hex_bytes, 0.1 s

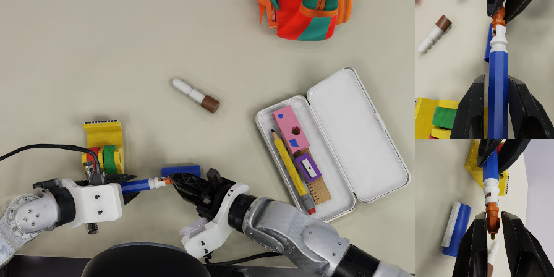R -42 847 182, -82 39 41, -22 -89 40, 11. L -112 860 177, 75 56 35, 17 35 -92, 16. Camera 913, 0 96 28, 100 0 0

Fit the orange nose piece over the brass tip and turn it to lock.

800800800800800800FFF7EA7FB7FE8067F07F9FFF
